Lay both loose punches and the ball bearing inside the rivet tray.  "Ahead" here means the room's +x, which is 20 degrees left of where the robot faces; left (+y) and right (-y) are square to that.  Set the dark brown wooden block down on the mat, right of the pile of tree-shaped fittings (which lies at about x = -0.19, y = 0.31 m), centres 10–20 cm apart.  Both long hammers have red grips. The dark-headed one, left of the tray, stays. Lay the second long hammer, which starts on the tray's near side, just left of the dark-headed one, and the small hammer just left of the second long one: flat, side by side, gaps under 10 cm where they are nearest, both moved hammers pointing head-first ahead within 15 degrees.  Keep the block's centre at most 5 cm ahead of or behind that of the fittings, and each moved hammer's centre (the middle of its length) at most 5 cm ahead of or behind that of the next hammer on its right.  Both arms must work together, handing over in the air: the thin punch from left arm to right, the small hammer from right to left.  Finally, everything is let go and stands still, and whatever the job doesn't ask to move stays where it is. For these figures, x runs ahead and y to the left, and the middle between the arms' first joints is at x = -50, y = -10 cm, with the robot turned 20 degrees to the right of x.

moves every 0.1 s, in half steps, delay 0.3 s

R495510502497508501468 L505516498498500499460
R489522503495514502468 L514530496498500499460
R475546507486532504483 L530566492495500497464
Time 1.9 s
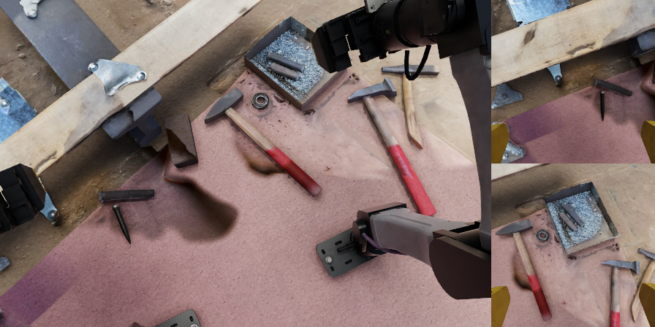C574 R540624331477586546590501543095 L419626273479589541590502543094

R465564513481548505500 L543584490497498498484
R456582521475568507500 L553606488496498500492
R453592526473582508500 L552618490497496501500
R454598529473592508500 L551628494497494501500
R455596527473598508500 L549632495497490501500
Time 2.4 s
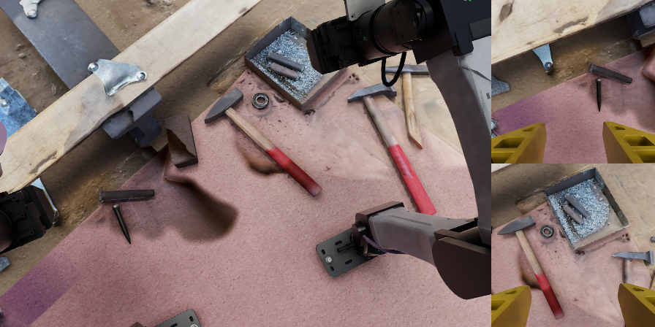C574 R535631331481590540594505533063 L426640270483592535591501541040

R455594527475600509500 L545628502500490500500
R454594525473602508500 L540626506502488501500
R452596521473600508500 L522610517505488503500
R451598518471600507500 L508598527509488505500
R446596518475594509500 L492572535511490504500
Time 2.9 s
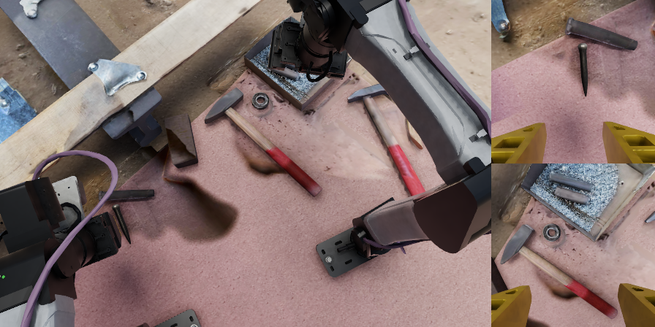C574 R523653335497597523597509476063 L441673264488596524592502538040

R444594519476590510500 L487558536511492504500
R449592517482572508500 L488534534511494504500
R453592517486558508500 L489522528511496504500
R467576514493538505500 L492510518509496505500
R477566508495524504500 L495506509505496503500
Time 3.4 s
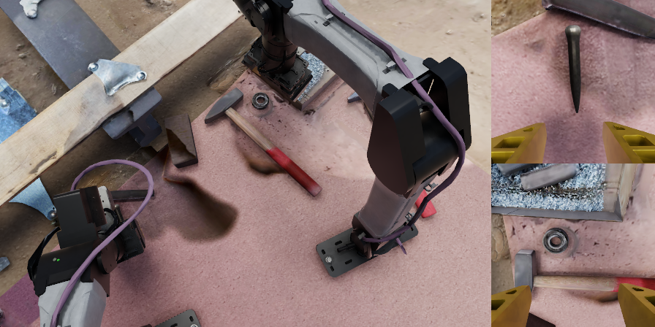C574 R515675339503600503571501429063 L443689267488596523591502541040

R488550500497514501500 L496502503
R495540497496508500500 L497504501
R498526495497504498500 L497504498
R500520491495504497500 L497504496
R503516486493502496500 L497504496
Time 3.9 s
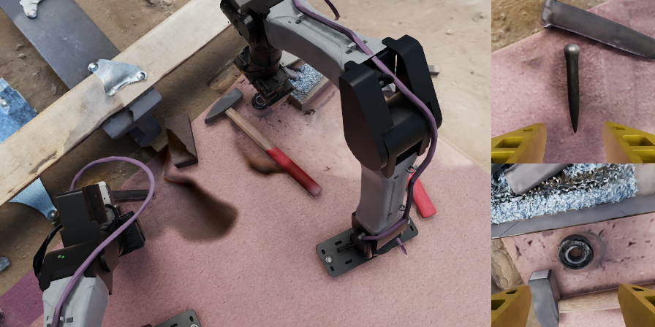C574 R510686342499600502559502419063 L442690269486595527591501542040

R506516485493502496500 L497504496
R506516485491502495500 L497504496
R506514485491502495500 L497504496
R506514485491502495500 L497504496
R506512485491502495500 L497504496
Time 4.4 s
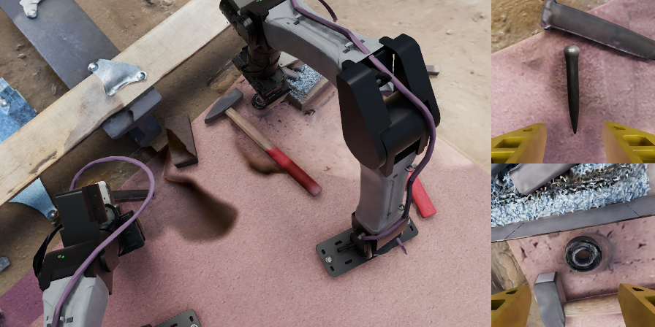C574 R509687343498600503558504419063 L442690269486595528591501542040

R506512485491502495500 L500504496
R506512485494502494500 L499504497
R506512485494502494500
R506512485494502494500
R508512486492502493500
R509512484492502493500
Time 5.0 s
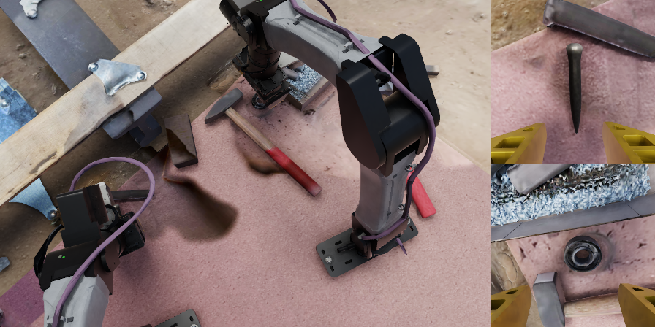C574 R509687343498600503558504419063 L442691269485595527590502543040

R509512484492500493500
R509512484492500493500
R509512484492500493500
R509512484492500493500
R509512484492500493500
R508512486494500494500
R507508488494502494500
R507504492
R506504494
R504502497
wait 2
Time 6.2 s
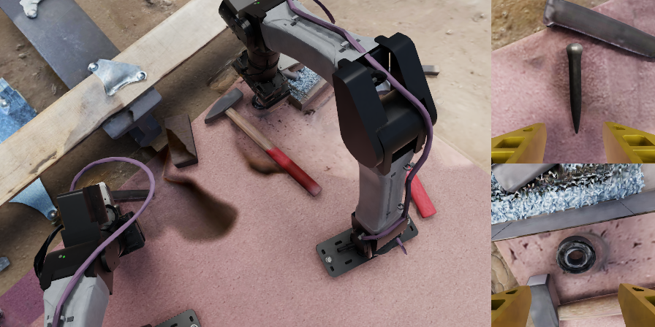C574 R510689341499600500558501419063 L442691269485595527590502543040

R504516497
R504532497
R504552497
R501564503
R498552508
R495536513505500503500
R492520514507500504490
R495514513507500504490
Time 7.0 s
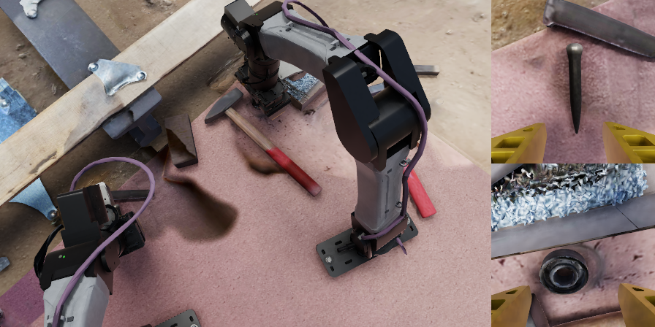C574 R511696339502600497558497419063 L442691269485595527590502543040

R498516508505500503489
R500518504503500502494
R500514504502500501460
R499510506502500501460
R503508499500500500464
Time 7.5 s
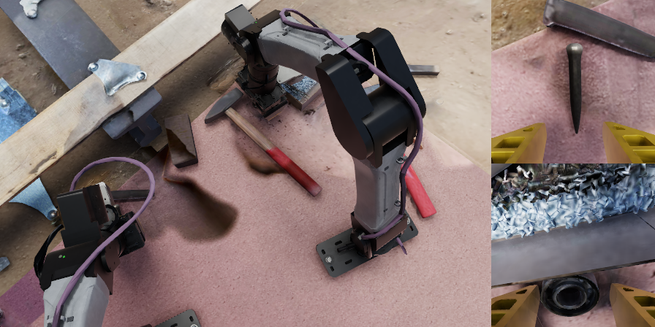C574 R510700340500600499558499418050 L442691269485595527590502543040

R503508499498500499464
R503508499498500499464
R503508499
R503508499
R503508499
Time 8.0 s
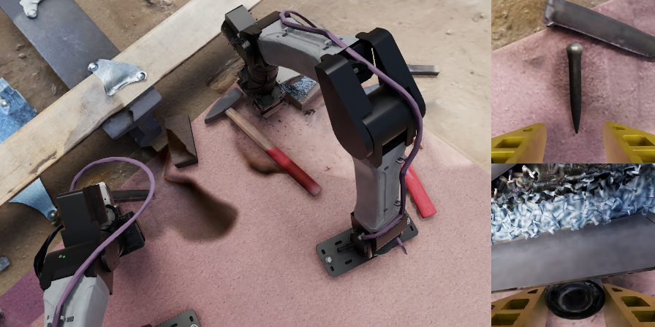C574 R510701341500600500558500418038 L442691269485595527590502543040

R503508499
R503508499
R502508501
R503508499
R501508498
R501492498
R503474499
R505436503
R506398506
R517384535503492502490
R534382558505486503490
R566408590505478503490
R588436614503470502490
R594472619500462500490 L501514503
R592494614497458498490 L499530506
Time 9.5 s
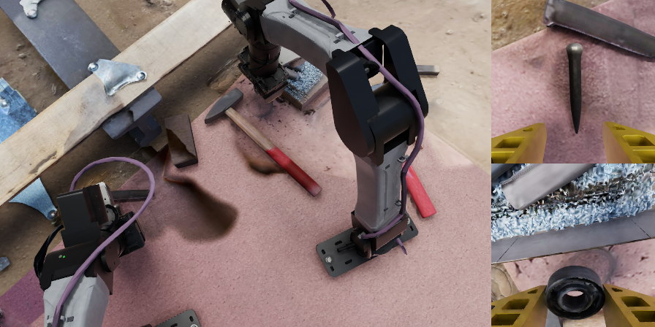C574 R513686349500600500560500420038 L442691269485595527590502543040

R570518588497460498490 L498542508
R550532567500464500490 L498544512
R527542534500472500490 L496530516506500501495
R512544520503480502490 L495518518508500502495
R498528520508488502490 L495508518508500502491
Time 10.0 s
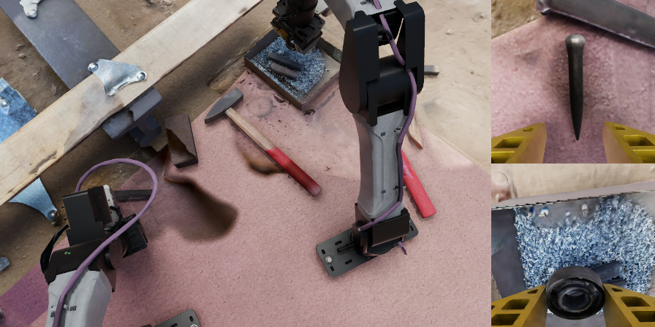C574 R530689371500600499571499429038 L442696268486596524590502543040

R497518517510492503490 L497506514506502501494
R496508519510496503490 L497508510503502502492
R498504515508496502490 L499510506502502501494
R498504512508498502490 L500510504502502501492
R499508511506498501490 L500512504502502501494
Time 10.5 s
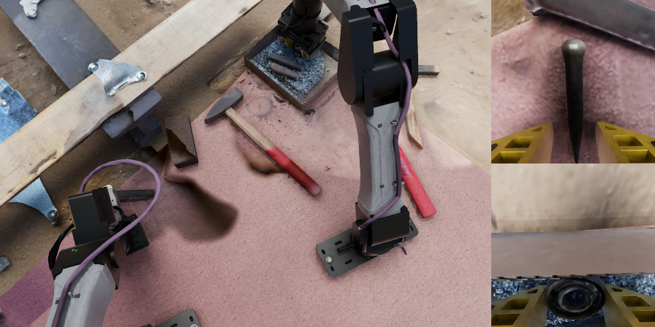C574 R532699373501600496576497436038 L442700270486596526590502543029

R499508511506498501490 L498512503502500501477
R499508511506498501490 L497512501499500502479
R500508512506498501490 L497508496497500501490
R500508512506498501490 L497508496497500501490
R500508512506498501490 L500508496497500501490
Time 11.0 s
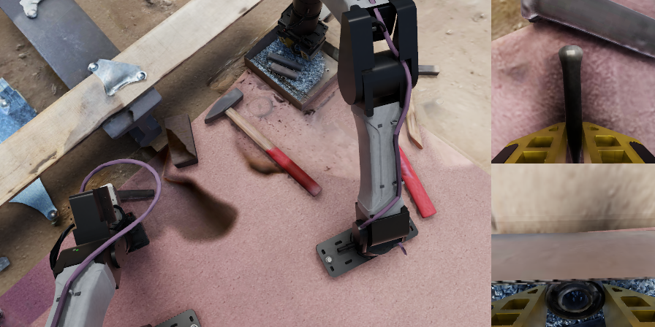C574 R532699373501600496577497436038 L442701271486595527590501543010

R499508511506498501490 L500508496
R499508511506498501490 L500508496
R499508511506498501490 L498508495
R500508512506498501490 L498508495
R500508512506498501490 L498508495
R500508512506498501490 L498508495
R499508511506498501490 L500508496
R499508511506498501490 L500508496
R499508511506498501514 L500492496
R500508512506498501510 L498478495
R500508512506498501509 L509444500500502496490
R497508514507498504500 L519410506500504491490
R498492512508498502500 L551392528509510475490
R498474512508498502500 L583396540511514460490
R494438503508496507500 L620422540510520441490
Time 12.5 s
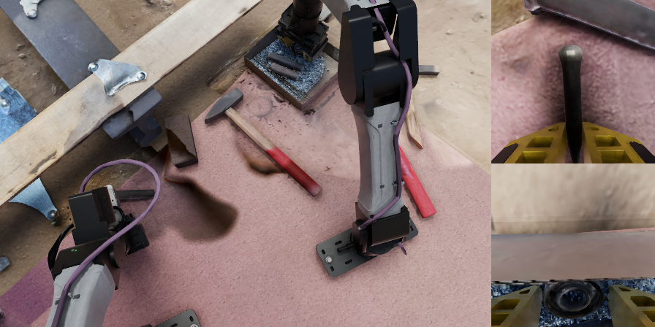C574 R533699373501600496577497436047 L442698270486596526590501543010

R490400497508492509500 L639440539510522432490
R477376464513482526500 L646446546513522425490
R463356435518474542500 L648444551515524421490
R449362403522464558500 L647434562519522421490
R439382397526458568500 L644424570525522422490
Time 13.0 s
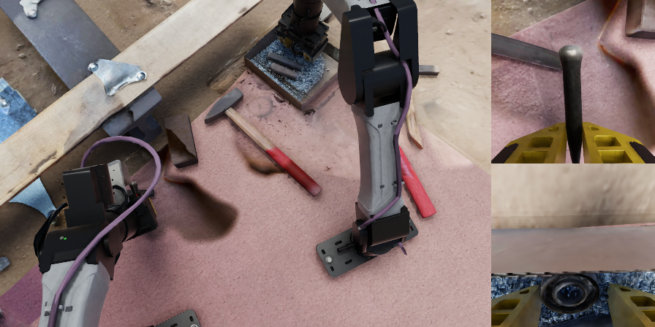C574 R532697371500600494578496437047 L457682279511593534591477533010

R431408395527452575500 L633422570527520428490
R424420398528450577500 L620422568526520434490
R422418401530448581500 L599426560524516445490
R424412402533448585500 L582428553524514454490
R424406398534450586500 L562434544522512462490
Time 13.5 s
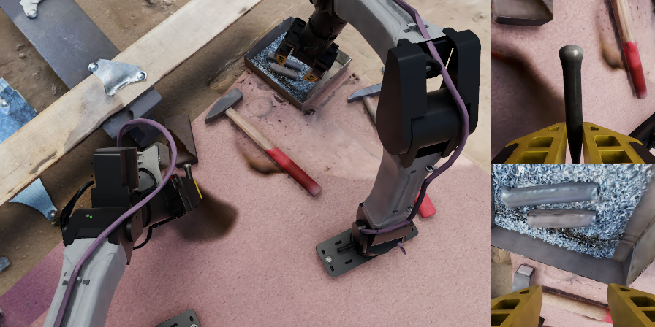C574 R526680347471595495586524454047 L481677286551579535577440522010

R427406393533450585500 L548442536519510470490
R427408393532452582500 L537450528515510477490
R428412395531454579500 L531454522515510481490
R422430410526462568500 L524460518513508485490
R416444425524468559500 L521462516513508489490
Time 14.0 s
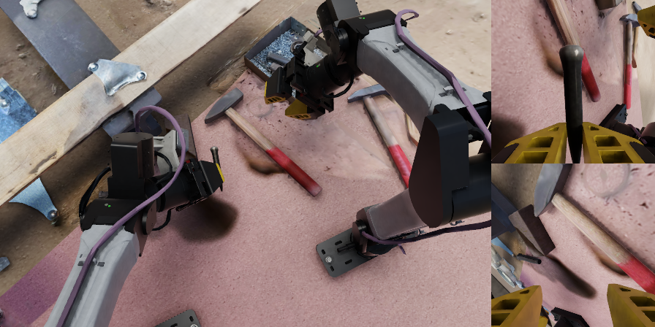C574 R515671323435575489575563480047 L492672292567565537564425516010

R410466452521480544500 L517466514512508491490
R407482473517490535500 L516468512510508490490
R415486491515498527500 L516468512510508490490
R424484505515502522500 L516466512512508491490
R440476517516504520500 L515468511512508491490
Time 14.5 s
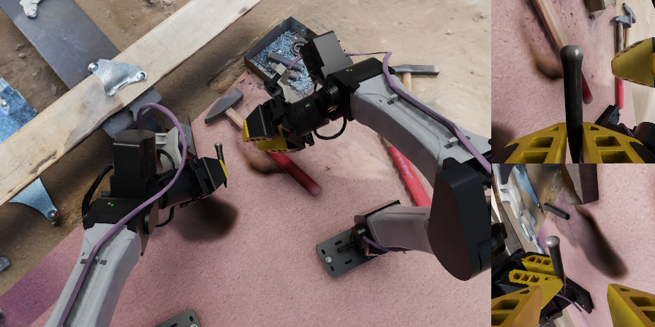C574 R502668304420555477557582498047 L493671294569562538562423514010

R452476519515504518500 L515468511512508491490
R467478518513504514500 L515468511511508492490
R476480514511502513500 L515470511509508492490
R482478511510500510500 L515470511509508492490
R487478507510500510500 L515470511509508492490
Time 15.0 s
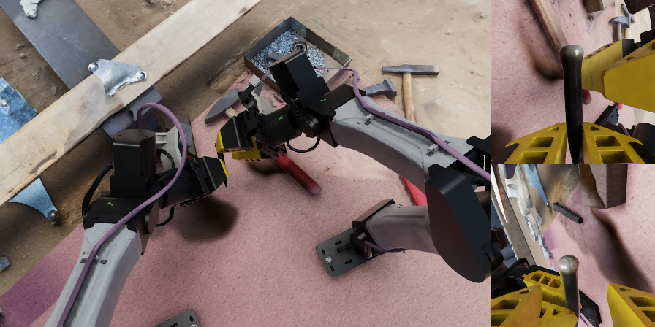C574 R492670302417550477552586500047 L494671294569561538561422514010

R490476506510500510500 L515468511509508492490
R490474506510498510500 L515468511511508492490
R491474504510498510500 L511472509511506492490
R491474504512498511500 L510476506508506493490
R491474504512498511500 L510478506508506493490
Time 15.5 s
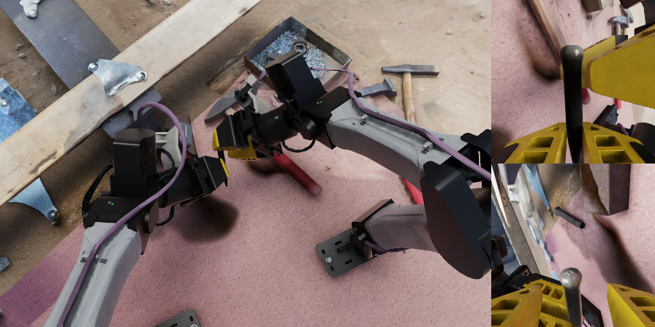C574 R490671303416550479551586499047 L494670294570561538561422514010

R491474504510498510500 L510478506507506495490
R491474504510498510500 L509478505507506495490
R491474504510498510500 L509478505507506495490
R491474504510498510500 L509478505507506495490
R491474504512498511500 L509480505507506495490
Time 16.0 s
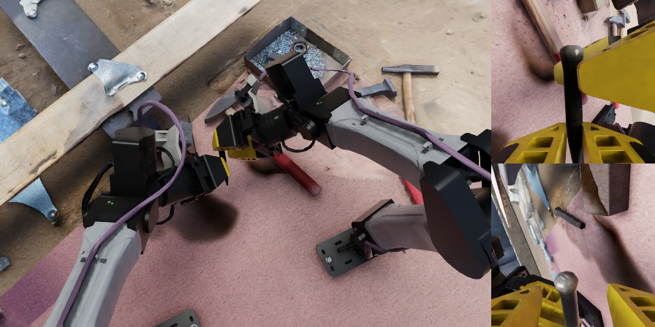C574 R490671303416550479551586499047 L494670294571560538560421513010

R491474504512498511500 L509480505507504495490
R494476503511498509500 L508482507506504497490
R495476502509498508500 L506482506506504497490
R495476502509498508500 L506482506506504497490
R495476502509498508500 L506484506506504497490
R495476502509498508500 L506484506506504497490
R495476502509498508500 L506484506506504497490
R495476502509498508500 L506484506506504497490
R496478503508498507500 L506484506506504497490
R495484504506498506500 L506484506506504497490
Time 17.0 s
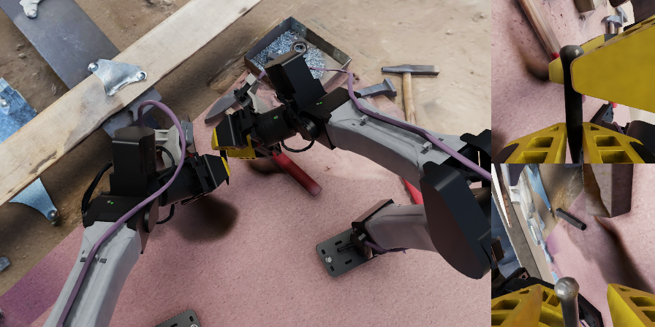C574 R490670303416549479550586500047 L495669294572559538559420512010

R495492504 L504486505505502498490
R495492504 L503490504
R495492504 L502496501
R496492503 L502496501
R496492503 L502496501
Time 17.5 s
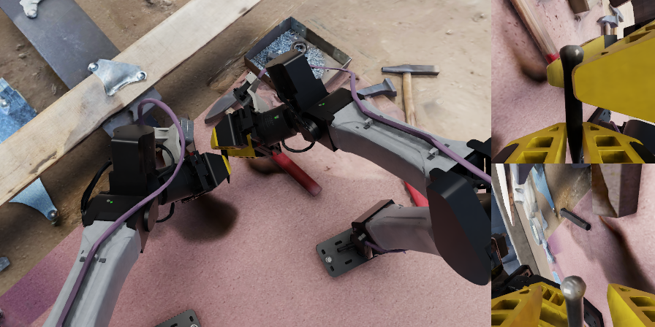C574 R490668303415549480549587502047 L495668295573558538558420510010

R496492503503498504460 L502496501
R496492503503498504460
R496492503503498504474
R498494503503498504487 L501496503
R498494503503498504487 L499496502
R498494503503498504487 L501496503
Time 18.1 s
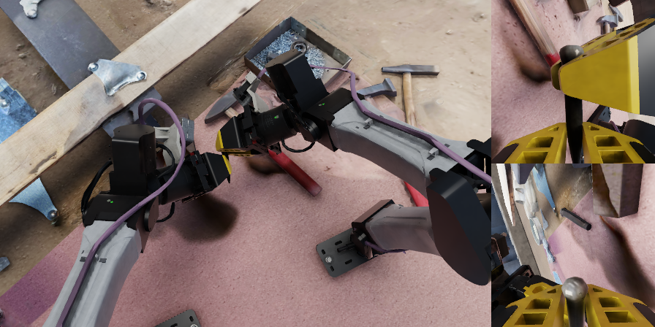C574 R489668303415548480549587502014 L495667295573557538558420510010

R498494503 L501496503
R498494503 L501496503
R496494503 L501496503
R496494503 L501496503
R496494503 L501496503
R496494503 L499496502
R496494503 L501496503
R496494503
R496494503 L501496503
R496494503 L499496502
R496494503
R497494501
R497494501
R497494501
R496494500
R496494500
R497494501
R496494503
R496494503
R497494501
R496494503
R497496501
R497496501
R497496501
R497496501
R497496501 L503498499501502498524
R497496501 L503498499501502498524
L501500498500500500519
L499510493
L499518490492500502500
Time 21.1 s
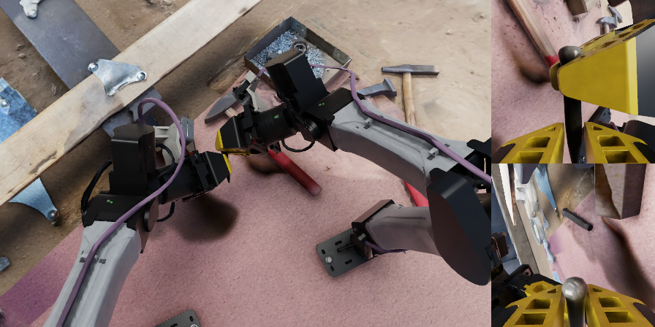C574 R489668303414548480548588504014 L495666296573557539559419508023

L499522490490500501500
L499522490490500501500
L500522488490498501500
R509504512497506494490 L487514481488498500500
R521508523495508488490 L475504475488498500500
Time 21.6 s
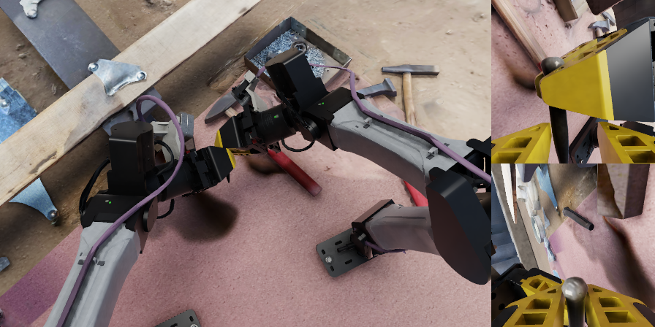C574 R489667303414547479547588505014 L496664297573555541558419505032

R545516546491516475490 L458494465490498506500
R568526566489522462490 L445490455487496511500
R592538582485530446490 L448504450486490529500
R607550583481532436490 L455522445483486546500
R618556580476534429490 L461542451480482555540
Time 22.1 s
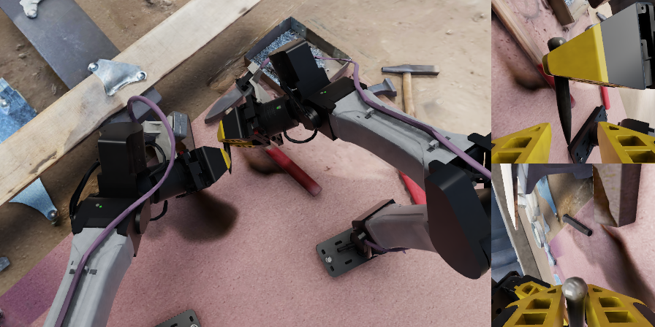C574 R492666311416551485552585500014 L491659296572554544560420502032

R625560575473534425490 L462554458479478562540
R627558572470534423490 L462562465480474564528
R630556571470536423490 L458566469482470565507
R631554569470536423490 L454560472483468566500
R634552568468538422490 L448556478485464567500
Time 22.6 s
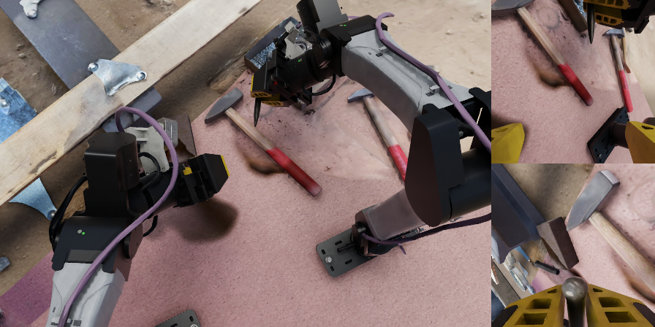C574 R508671333433574497573565480014 L488656291556567549576435502073

R633552566467540424490 L447554480488462567500
R635550562467542424490 L446552481490462568500
R620566540468536434490 L444550482491462566500
R605580522471530442490 L443548484491462564500
R576586492473520458490 L443546484492466555500
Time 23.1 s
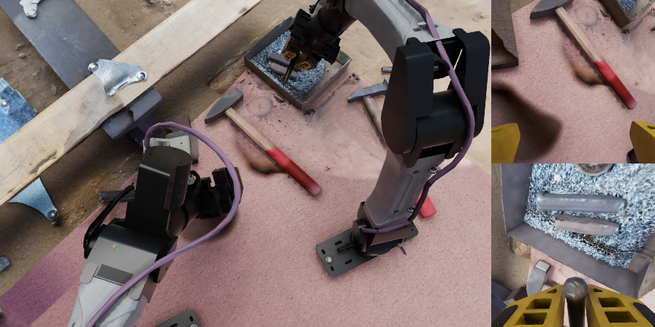C574 R527679356466594501585531457014 L488660287526580554593464507078

R553582479478514469490 L443542484491468548500
R536562477487510479490 L444536485492472539500
R530550475490506485490 L452534484490476534500
R526542474489506487490 L456532484489480528500
R526538474487504486490 L460530485489484524500
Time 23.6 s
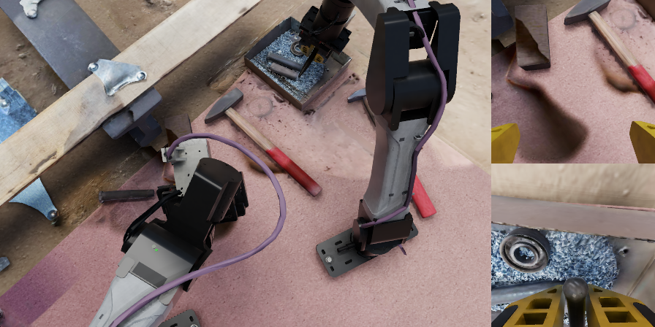C574 R539693365487599495582508444014 L486663287498582558598490518078

R526536471487504486490 L461530483488486521500
R527534469486504488490 L464530482489488519500
R526530466485504487490 L466530483487488518500
R526526466485504487490 L466530483487488518500
R524524465485504487490 L467530481487488518500
